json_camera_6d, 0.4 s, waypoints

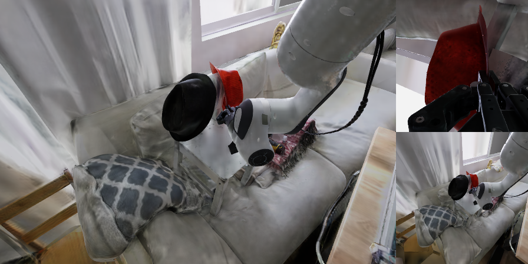R 123 -96 807, -11 -48 87, -94 33 6, 3. Camera 847, -6 -73 -68
{"arm": {"position": [0.123, -0.096, 0.807], "rotation": [0.316, 0.812, 0.490, -0.943, 0.327, 0.065], "gripper": 0.003}}

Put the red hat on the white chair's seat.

{"arm": {"position": [0.145, -0.120, 0.800], "rotation": [0.309, 0.815, 0.491, -0.946, 0.315, 0.074], "gripper": 0.000}}
